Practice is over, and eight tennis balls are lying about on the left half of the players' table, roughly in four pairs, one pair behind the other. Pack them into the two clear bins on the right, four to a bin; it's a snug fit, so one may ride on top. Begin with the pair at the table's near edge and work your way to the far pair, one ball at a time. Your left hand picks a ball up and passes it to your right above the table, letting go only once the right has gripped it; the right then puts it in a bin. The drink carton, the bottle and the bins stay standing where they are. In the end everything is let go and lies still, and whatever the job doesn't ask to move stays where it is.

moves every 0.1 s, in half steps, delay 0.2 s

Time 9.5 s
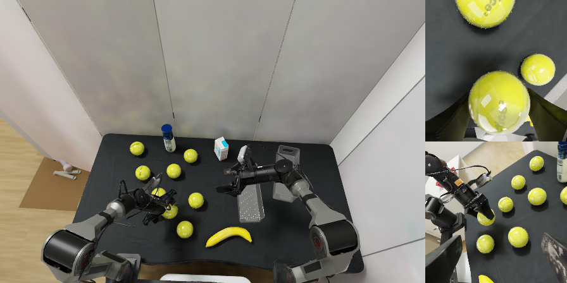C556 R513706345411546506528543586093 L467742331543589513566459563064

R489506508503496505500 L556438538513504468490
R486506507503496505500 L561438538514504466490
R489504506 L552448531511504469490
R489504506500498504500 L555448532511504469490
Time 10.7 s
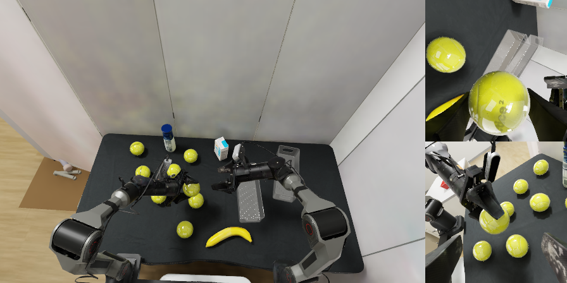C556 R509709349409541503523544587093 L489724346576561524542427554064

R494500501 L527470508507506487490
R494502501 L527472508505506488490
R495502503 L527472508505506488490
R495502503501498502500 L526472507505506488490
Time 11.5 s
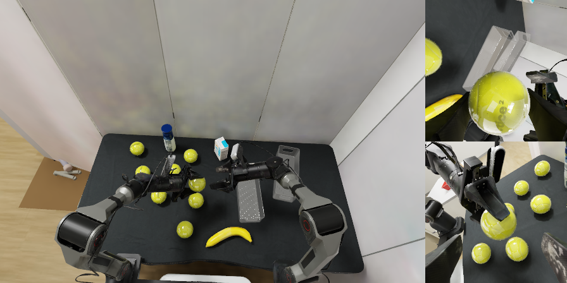C556 R507711350408540502521545587093 L494721349581553526535422551064

L512482501503504494490
L511482499503504494490
L511482499503506496490
L511484499503504496490
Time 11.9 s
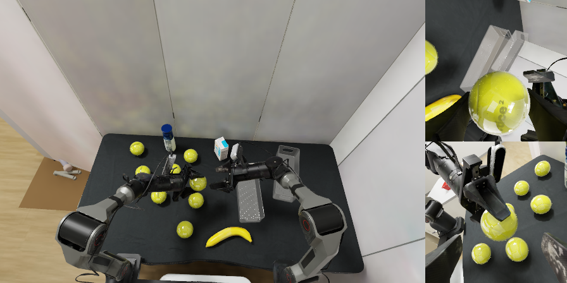C556 R507710350408540502521545587093 L495720350582552526534421550064

L506490499
L503498496
hold
hold
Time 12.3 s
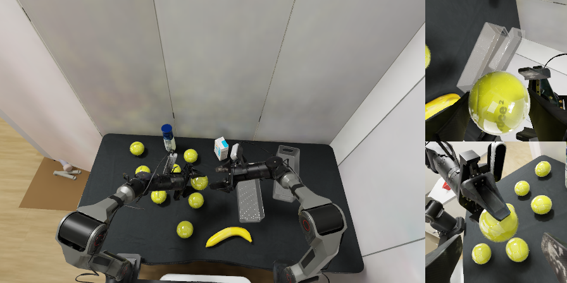C556 R507710350408539502521545587093 L496718350583550525534420549064

hold
R477512499
R459522499
R451528501
R469522505
R475518508
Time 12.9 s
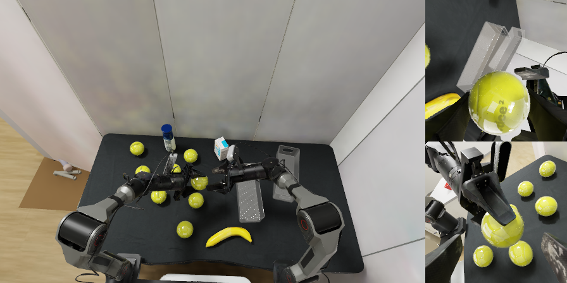C556 R501712349408539500518545587093 L496718349583550525534420549064

R477518508
R477518508500504500500
R480518506
R483516507
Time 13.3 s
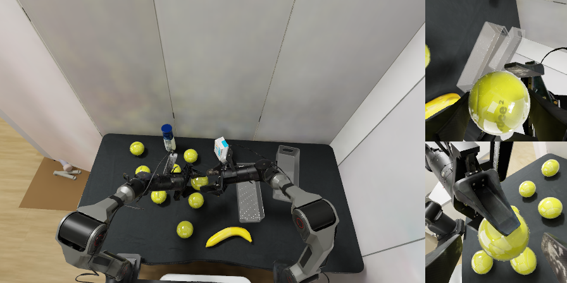C556 R497715349408538500519545587093 L496718349583550525534420549064

R485514506
R486514507
R486514507
R490514507
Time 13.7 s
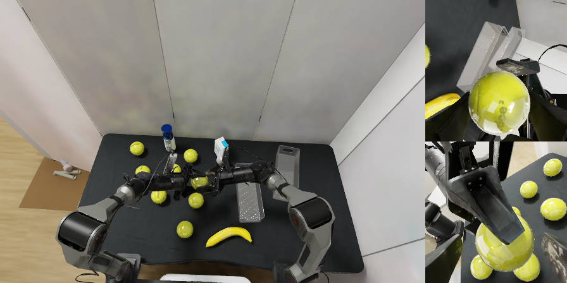C556 R494716348407538500518545587093 L496718350583550525534420549064

R494510505
R498508505
R501506506
R501506506
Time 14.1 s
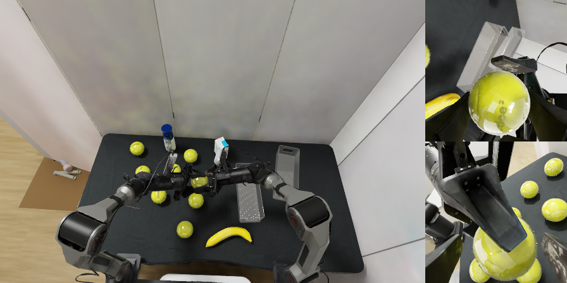C556 R492717348407538500518545587093 L496718350583550525534420549064

R503506505
R504506507
R503506505
R502504504
hold
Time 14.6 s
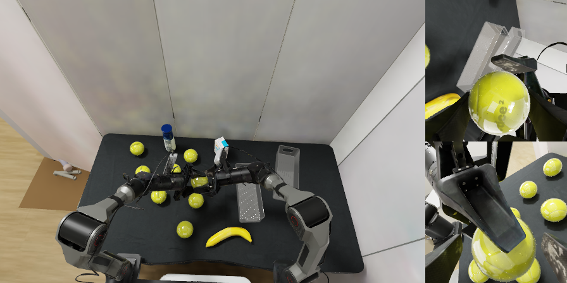C556 R492717349408538501519545587093 L496718350583550525534420549064

hold
hold
R500500500499500498460
R500502500499500498460
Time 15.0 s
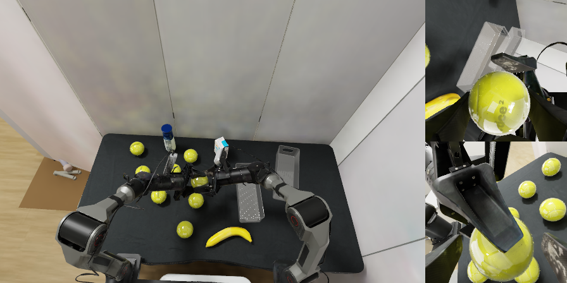C556 R492718349408538501520545587093 L496718350583550525534419549064

R500500500497500499471
R500502500500500500486
R500502500500500500486
R499502498500500500486
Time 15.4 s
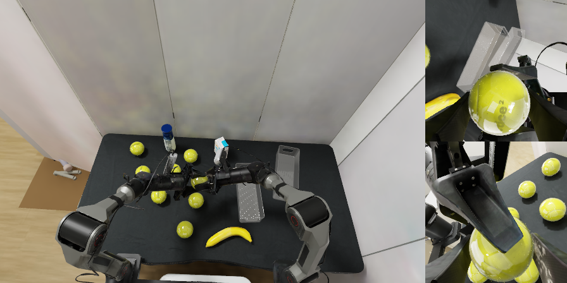C556 R492717349408539501520545587064 L496718350583550525534420549064

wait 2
L500500500500500500529
L500498500500500500529
L500500500500500500520
hold
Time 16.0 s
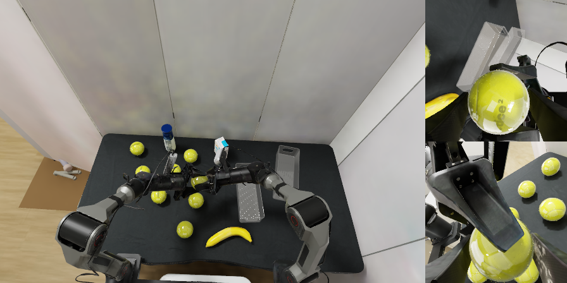C556 R492718349408539502521545587064 L496718350583550525534419549088

R528504490502494490490 L489498497495502507500
R558512481503490480490 L479494491490502516500
R576516474505486475490 L472488490488502520500
R585514469508486471490 L468490487487502523500
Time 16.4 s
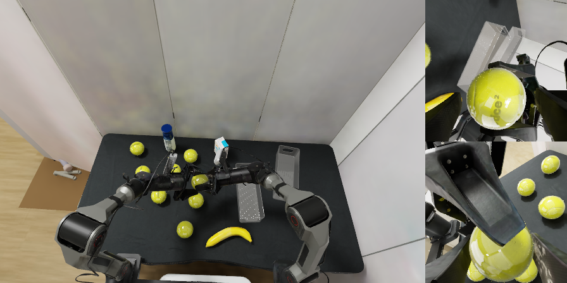C556 R495720348410543500521543588064 L495718348582553523537421550092

R586516466509488470490 L468494485488502524500
R583516465508488471490 L468496485488500524500
R584518467508490469490 L467504479486500525500
R584520467507490467490 L466510473484500526500
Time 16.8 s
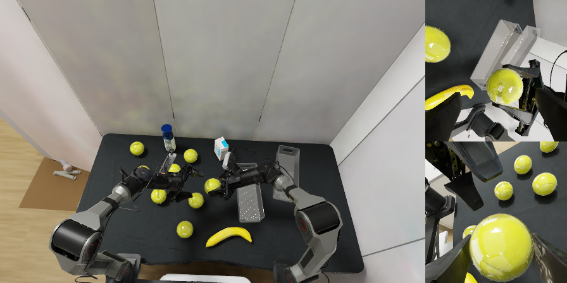C556 R509723344418558497521535591064 L491717345575564517547431554092

R576520469508492469490 L467512472485500524500
R576518474508488469490 L470522459485502524500
R578518477507486467490 L470530448486502525500
R567514481505488470490 L473530453487500523500
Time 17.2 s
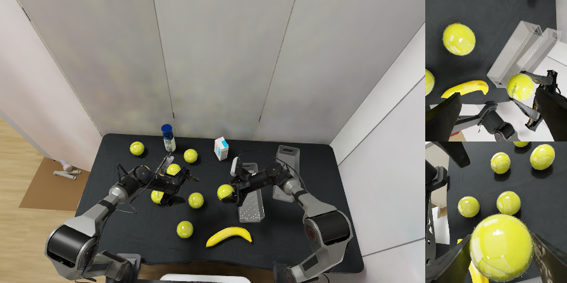C556 R519727340428570496521528594064 L486719340567574511555441559092

R564512485503486471490 L472540447486500525500
R565510486504482469490 L472548442485500528500
R557504493504484473490 L476542449488500524500
R559502496505484470490 L477546447489500526500
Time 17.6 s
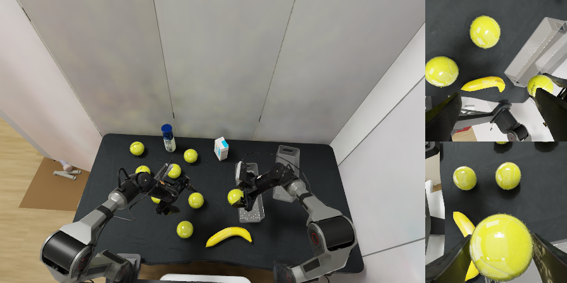C556 R531731336444582491516522596064 L482724329556583503565455561092

R559502496507482469490 L478550446490500528500
R551502498506486472490 L481544456492500524500
R545504499506486472490 L482544466492498524500
R538504500505486475490 L488540477494498523500
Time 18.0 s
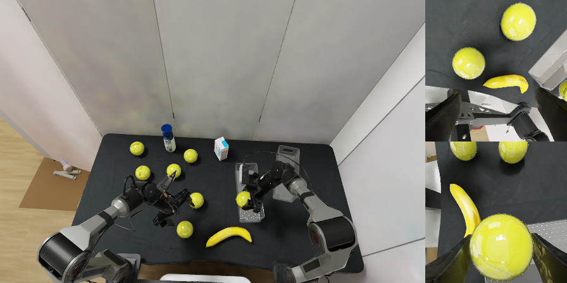C556 R540733335458590488508517598064 L479731319543590494572469562092

R534504500505486475490 L491540482496498522500
R527504500503490480490 L493536490496498518500
R521506501504492482490 L494534497497498515500
R514508502503492485490 L496530502497498515500
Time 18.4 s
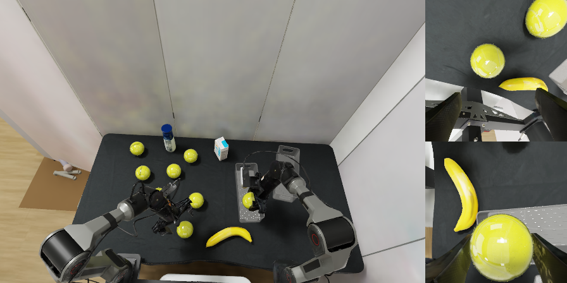C556 R545734335471595487502514599064 L478736314533594491576480562092

R513508502503494485490 L497528504496496513500
R511508503503494485490 L500526504498496513500
R512508505503496485490 L501522506499498512500
R510508506504496487490 L503520510498498510500
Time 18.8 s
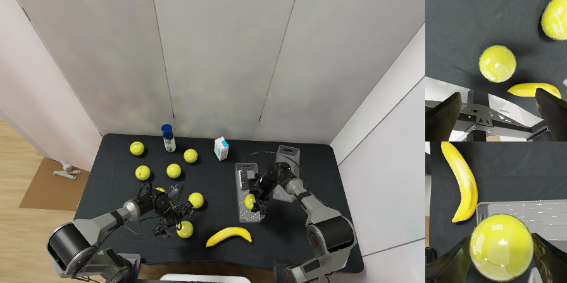C556 R547735334479597487498513599064 L477740312526596487577488562092

R511508508504496487490 L504518512500498509500
R507504510504498491490 L504512512501498506500
R505502509503500494490 L504508512
R503500510 L505504513
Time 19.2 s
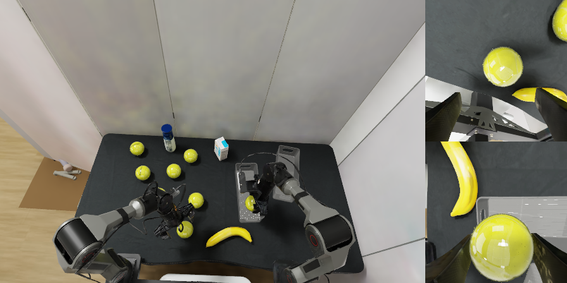C556 R548737334485598487496513599064 L477743311521597484578493562092

R503500510 L505504513
R503498510 L505502513
R502498508 L502502512
R501500506 L503502510
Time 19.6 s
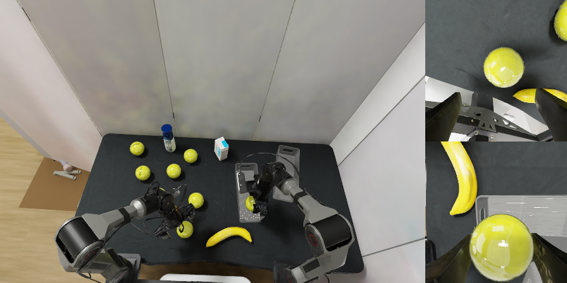C556 R548737334486598487496513599064 L477743311521597484578494562092

L502502508
L503502505
hold
hold
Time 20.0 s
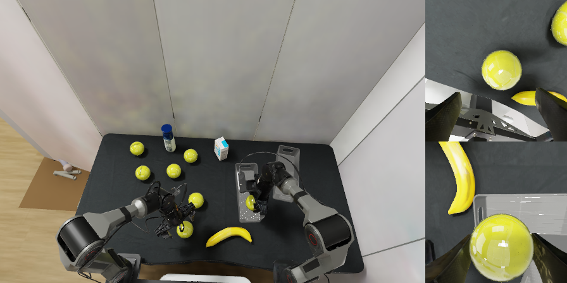C556 R548737335487598487497512599064 L477744313520597486577493563092

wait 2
R501528502494500497490 L505524502
R503554505486500494490 L508544503
R504566507483500493490 L510554502
R503546505488500495490 L504542495
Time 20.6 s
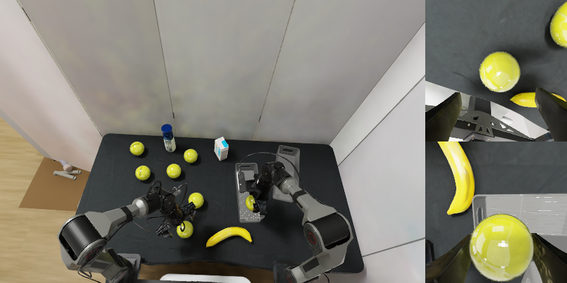C556 R548741335488598484497516599064 L478746314520597487577493563092

R504536503 L503536492
R503532501 L503532492
R504532500 L503532492
R506532495 L500530491
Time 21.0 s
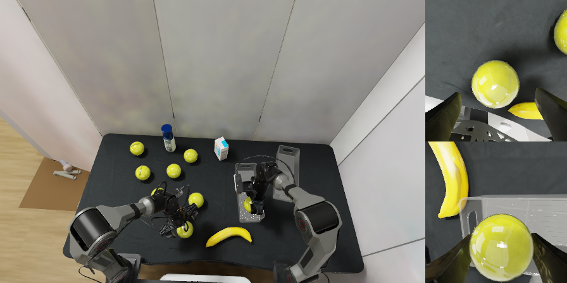C556 R547748337490598481497519598064 L480752315520597487577492563092

R507528492 L499526489
R507526492 L497522490
R507524492 L497520490
R507522492 L497518490
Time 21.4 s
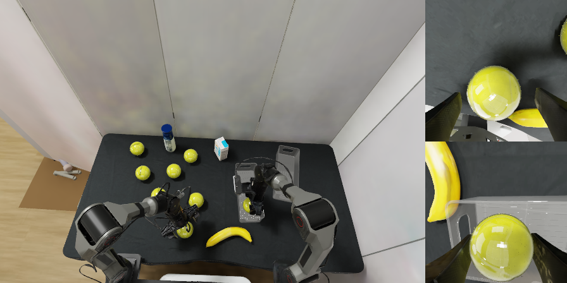C556 R547752337490598481497519598064 L480756315521597487577492563092

R507522492 L497520490
R507516492 L497516490
R507512492 L494510489
R506506490 L494506489
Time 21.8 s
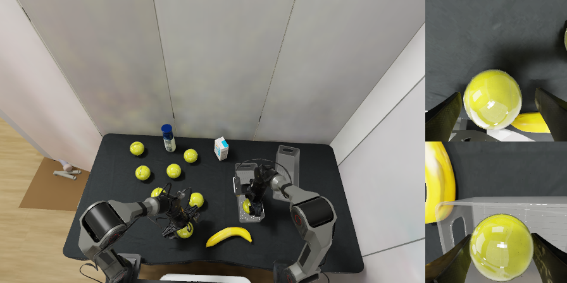C556 R548755337491598481497519598064 L481758315521597487577492563092

R506504490 L494506488
R506504490 L494506489
R506504490 L494504489
R504504491 L495504491
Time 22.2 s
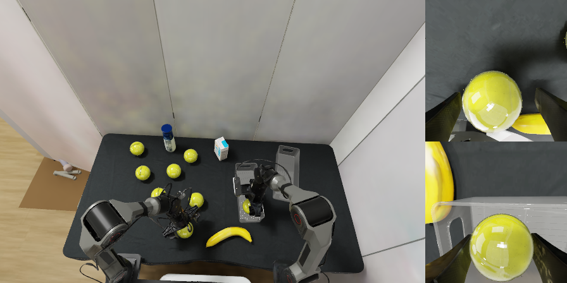C556 R548756337491598481497519598064 L481759315521597487577492563092

R502502495 L496502493
L498500496
hold
hold
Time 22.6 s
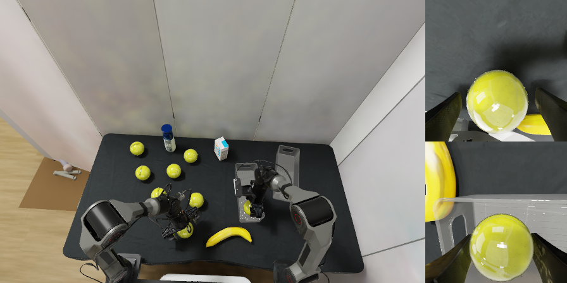C556 R549756336491598480497520598064 L480759314520597486577493563092

hold
R500500500500500500514 L500500500500500500460
R500500500500500500511 L500500500500500500460
R500500500500500500507 L500500500500500500472
L500500500500500500487
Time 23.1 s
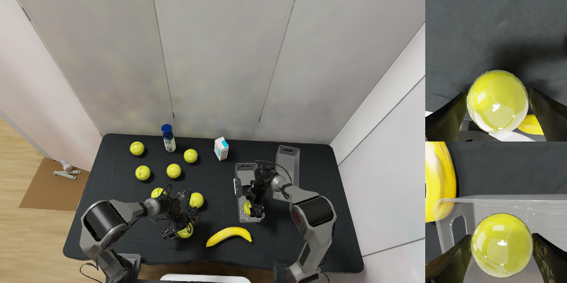C556 R548756336491597480497520598074 L480759314520597486577493563064

R501470502506500503500 L500500500500500500487
R501440506513500507500 L500500500500500500487
R502416508518500509500
R502428504514500506500
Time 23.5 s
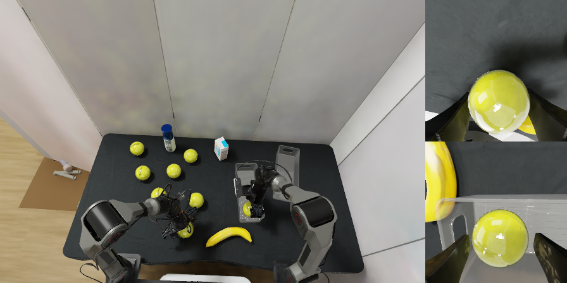C556 R548753336489598483497517598074 L480759314520597486577493563064

R493428504507506517500 L500480504507500487490
R484420504501514529500 L499460507514498475490
R466416509500520538500 L505442518520496465490
R453418509502522542500 L509434529523494461490
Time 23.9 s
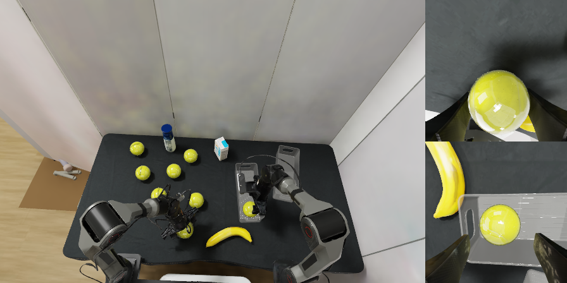C556 R548742337481597488499512599074 L480757313525596488577488562064

R436424511501522545500 L518426547523494461490
R428426513499522546500 L525418561523496461490
R416426521495522546500 L531414572523496461490
R408426528490522546500 L536410578522496459490
